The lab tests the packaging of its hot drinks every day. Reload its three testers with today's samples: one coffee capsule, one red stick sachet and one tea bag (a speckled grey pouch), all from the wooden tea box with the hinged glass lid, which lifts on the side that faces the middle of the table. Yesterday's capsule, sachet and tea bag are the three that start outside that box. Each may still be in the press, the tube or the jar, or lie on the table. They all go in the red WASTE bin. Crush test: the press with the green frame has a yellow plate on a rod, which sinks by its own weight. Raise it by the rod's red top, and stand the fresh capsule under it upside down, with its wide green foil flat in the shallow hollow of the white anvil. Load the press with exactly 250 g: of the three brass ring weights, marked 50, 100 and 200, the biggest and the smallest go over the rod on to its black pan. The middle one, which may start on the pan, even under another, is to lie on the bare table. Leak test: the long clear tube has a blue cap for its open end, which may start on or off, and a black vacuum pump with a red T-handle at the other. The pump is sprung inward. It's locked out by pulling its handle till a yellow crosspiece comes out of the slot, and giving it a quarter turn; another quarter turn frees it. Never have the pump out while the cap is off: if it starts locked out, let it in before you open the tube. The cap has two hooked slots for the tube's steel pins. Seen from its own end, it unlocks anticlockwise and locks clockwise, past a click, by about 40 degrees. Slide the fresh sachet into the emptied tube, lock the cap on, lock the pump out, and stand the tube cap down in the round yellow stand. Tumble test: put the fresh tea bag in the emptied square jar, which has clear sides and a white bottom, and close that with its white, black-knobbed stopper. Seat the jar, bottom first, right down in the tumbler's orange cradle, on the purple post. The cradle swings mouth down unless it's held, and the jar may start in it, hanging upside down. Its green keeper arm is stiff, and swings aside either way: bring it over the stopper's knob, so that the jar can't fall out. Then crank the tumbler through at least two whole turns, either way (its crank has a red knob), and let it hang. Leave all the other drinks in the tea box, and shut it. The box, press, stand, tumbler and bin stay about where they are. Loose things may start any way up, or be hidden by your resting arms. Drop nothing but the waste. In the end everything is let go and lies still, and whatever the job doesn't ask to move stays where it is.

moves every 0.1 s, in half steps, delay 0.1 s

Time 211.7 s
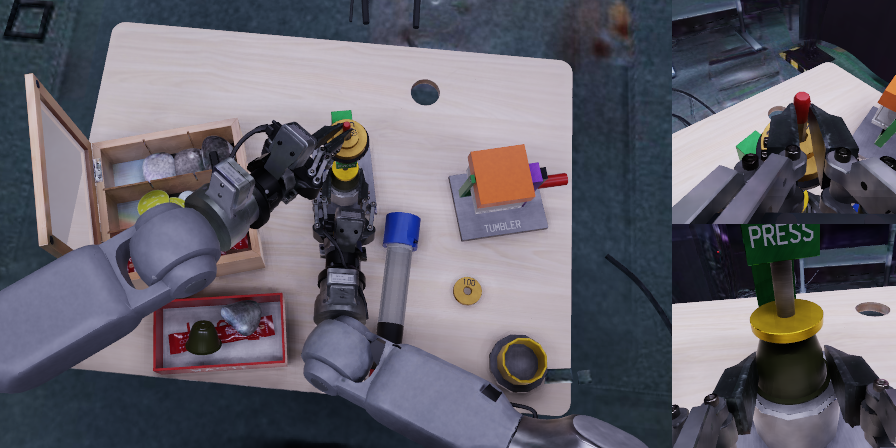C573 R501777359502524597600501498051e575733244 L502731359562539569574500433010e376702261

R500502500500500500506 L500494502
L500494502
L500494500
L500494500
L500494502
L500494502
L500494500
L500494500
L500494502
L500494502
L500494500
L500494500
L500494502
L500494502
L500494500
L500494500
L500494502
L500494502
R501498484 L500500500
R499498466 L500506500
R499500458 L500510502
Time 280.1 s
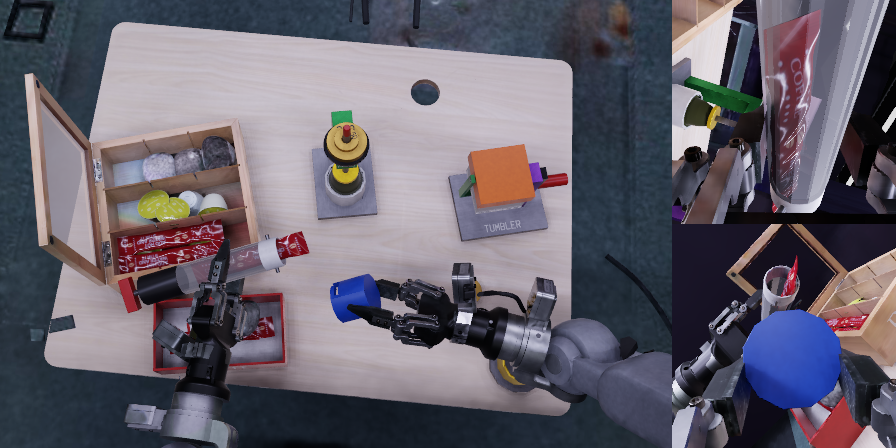C573 R502747303403497525516568572054e623683241 L463744321515510598472405514040e406724169

R485490493499494514490
R490492497501496512490
R492492495501498512490e492524501
R492494497501498510490e492522499
R492492497499498510490
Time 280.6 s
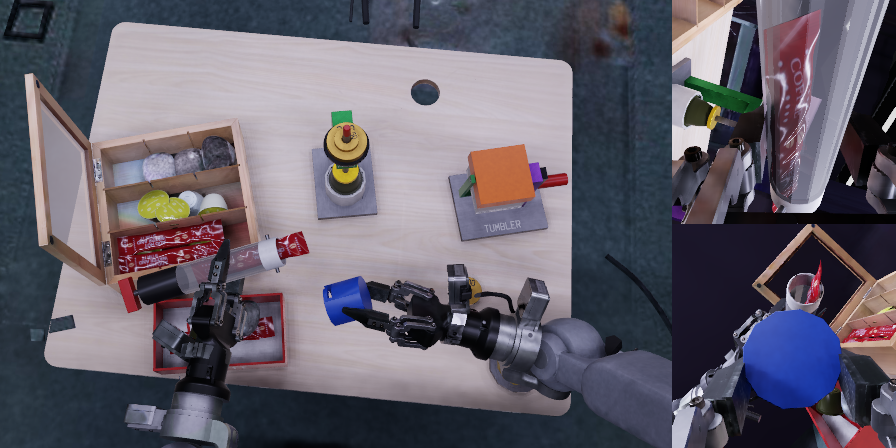C573 R499744301403485521505569572054e620688244 L463744321515510598472405514040e406724169

R492490497499496510490
R492494495501496508490
R494498498
hold
hold
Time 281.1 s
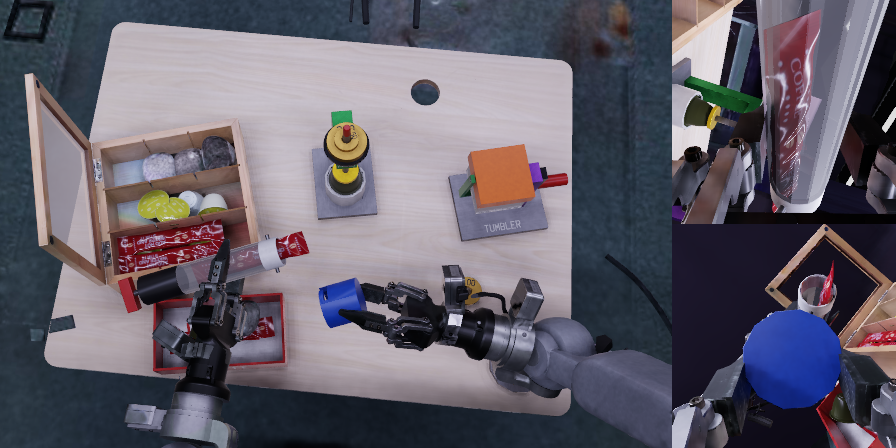C573 R498743300404480519500569572054e618691245 L463744321515510598472405514040e406724169

hold
R497494516494502504490
R496490530487502507490
R494488545479502510490
R493486557477502512490
R491482563477502514490
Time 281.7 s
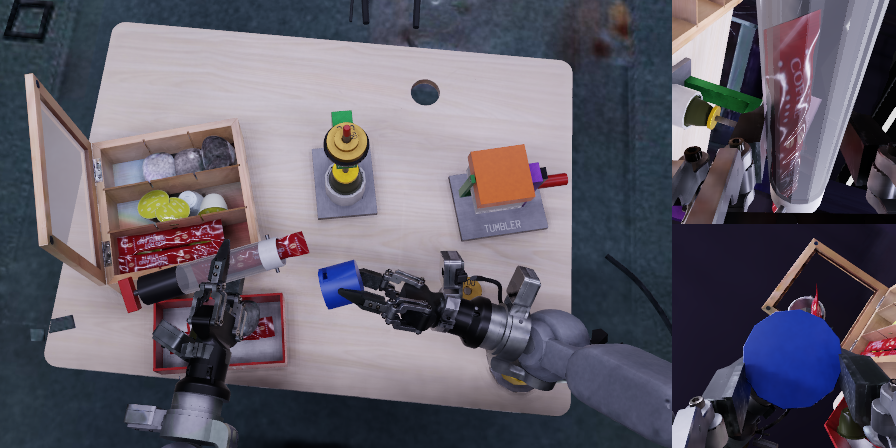C573 R497741308406476524497577563054e617693246 L463744321515510598472405514040e406724169

R491482565475502514490
R492486555479502510490e485518509
R492488545483502509490e488518503
R484496525489502507490
R472506504
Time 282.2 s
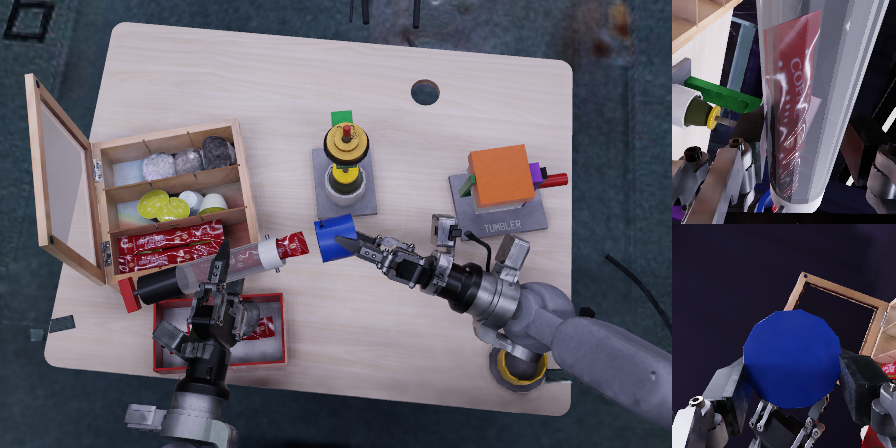C573 R495737321409472531489587547054e613697250 L463744321515510598472405514040e406724169

R467506489
R469506484
R468504480
R468506478
R472506482
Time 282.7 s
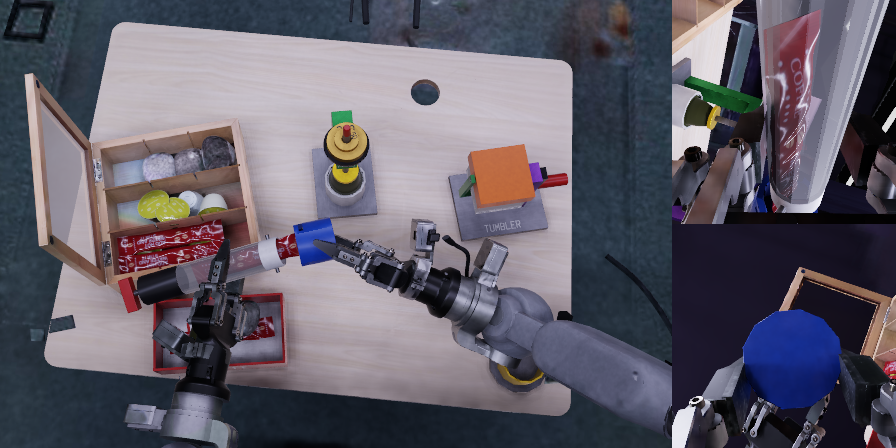C573 R488739319409472532489588547054e610699251 L463744321515510598472405514040e406724169

R475506488
R483498491
R487492493
R492488495e503504492
R496486496e505502492
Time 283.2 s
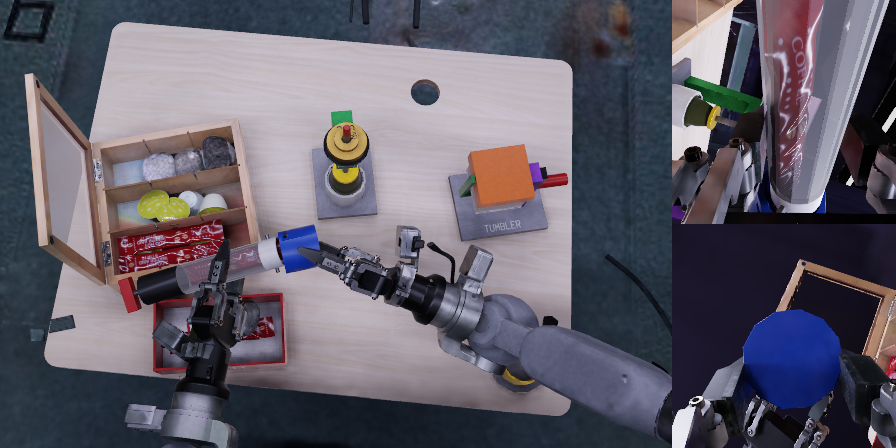C573 R483739318409472531489588546054e609700252 L463744321515510598472405514040e406724169

R496488496502498494490
R492492495503498488490
R492490495505498484490
R491492493505498482490
R494490495507498481490
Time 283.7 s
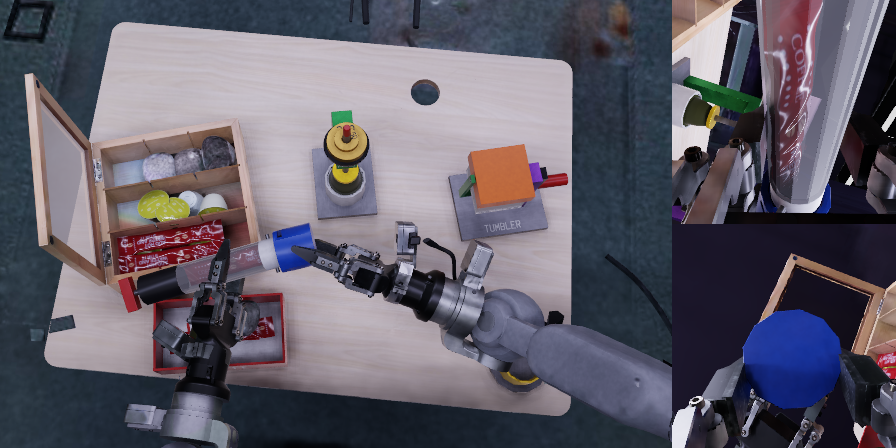C573 R482738318407481531498588548054e612697251 L463744321515510598472405514040e406724169

R493490493507498481490
R492492495503500486490
R492496495501500490490
R489500493
R490504495
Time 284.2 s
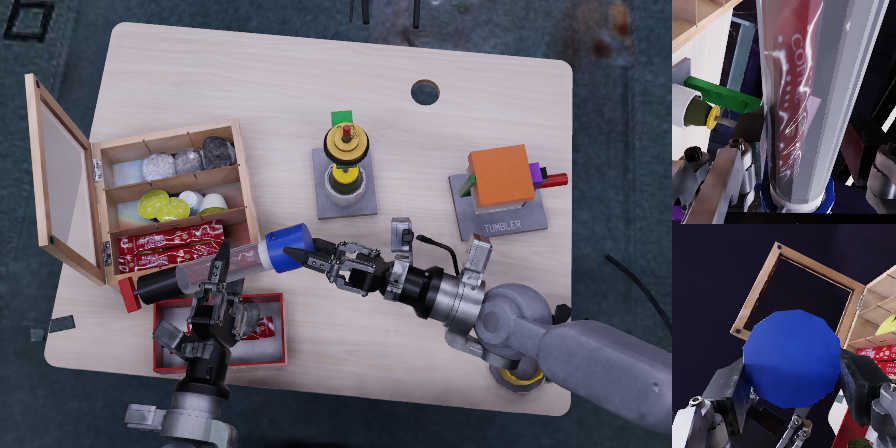C573 R481738317405493531510586550054e615692251 L463744321515510598472405514040e406724169

R488506495
R486506497
R486506497
R488504497e494514498
R492504499e496512496
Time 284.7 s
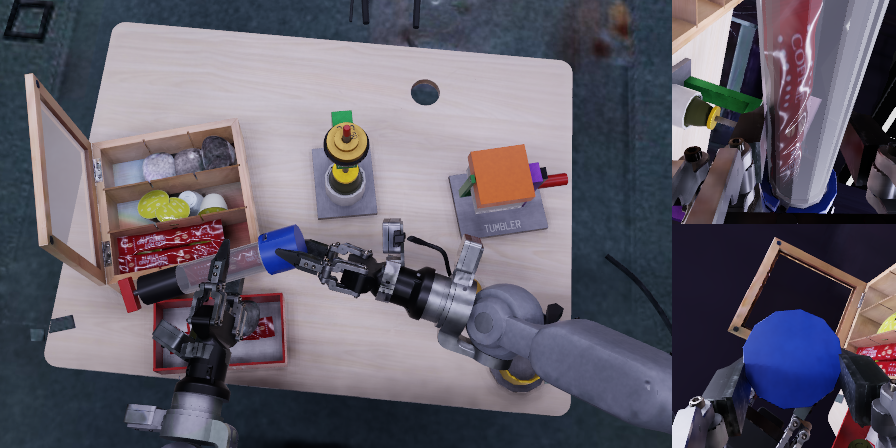C573 R478739317405493531510586551054e614693252 L463744321515510598472405514040e406724169

R496502498
R498500496
R498500496
R498500496
R498500496
R498500496
R498502498
R498502498
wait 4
R498502498492500499490
R498502498486502497490
R500500498475506494490
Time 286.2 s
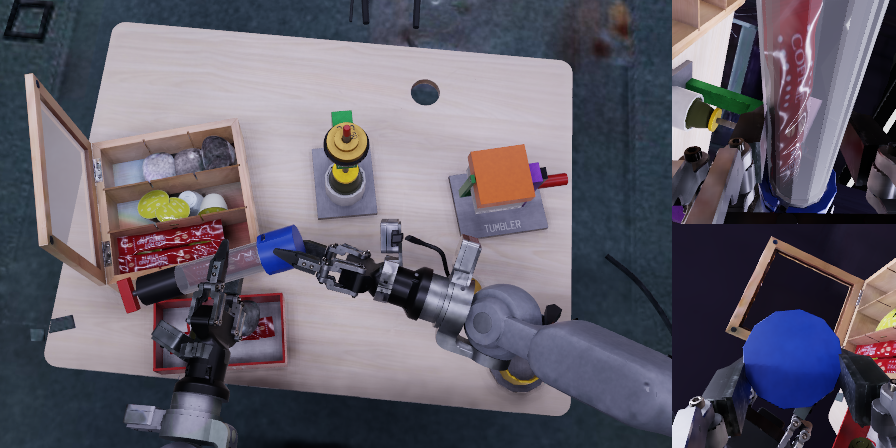C573 R478739317405494531510587547054e614693251 L463744321514511598472405515040e406724169

R500500500469508492490 L504498500
R500498498467508493490 L504496500
R500498498467510493490 L504496500
R500496498467510491490 L504494500
R500496498465508493490 L504494500
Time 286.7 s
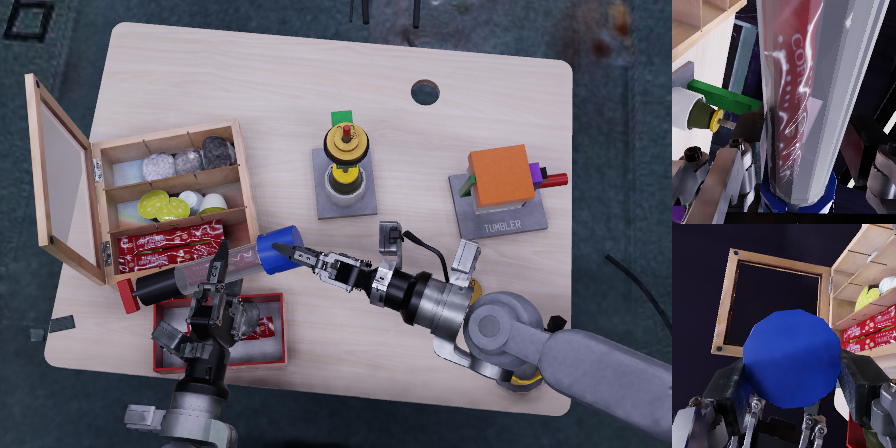C573 R478740317408511538519596519054e617689248 L463745321514511598472405515040e406724169

R500496498467508493490e509492489 L504494500
R500496498467508493490e507496489 L502494500
R500496498467508493490 L502494500
R500496498469508492490 L502494500
R500494500478506496490 L502494500
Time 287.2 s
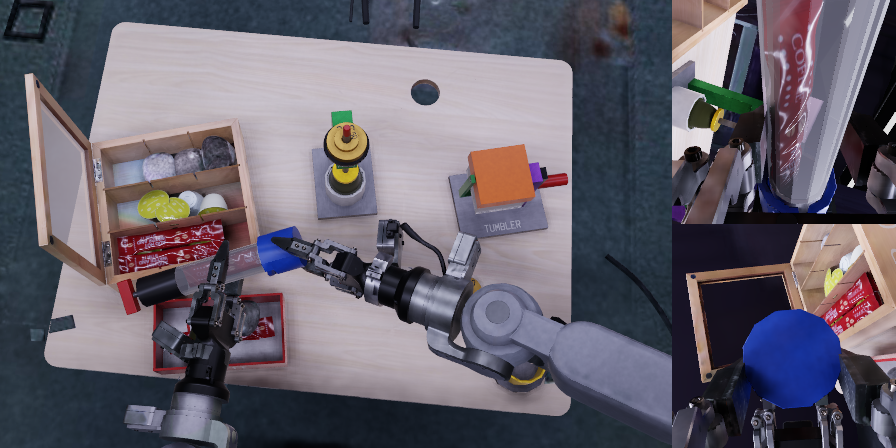C573 R478740317413530539527595486054e619687247 L463745321515511598472405515040e406724169

R500494500484504497490 L502492502
R500496500492502499490e500510494 L500494502
R498496500e499512492 L498494502
R504496502 L498496502
R510494503 L498496502
